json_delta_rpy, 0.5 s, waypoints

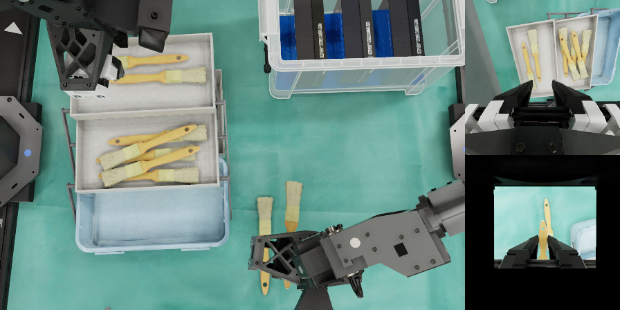R -189 -71 107, -11 18 -98, 14 98 16, 13. L 85 165 255, 2 -18 -98, -100 6 -3, 35. Camera -150 0 799, 18 3 -98, 1 -100 -2

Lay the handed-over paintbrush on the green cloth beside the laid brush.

{"right": {"position": {"x": -16.1, "y": -1.3, "z": -53.1}, "rotation": {"roll": -9.7, "pitch": -6.3, "yaw": 5.8}, "grip": 0.00}, "left": {"position": {"x": 25.6, "y": 20.3, "z": -8.3}, "rotation": {"roll": 5.9, "pitch": 2.0, "yaw": 7.5}, "grip": 0.57}}
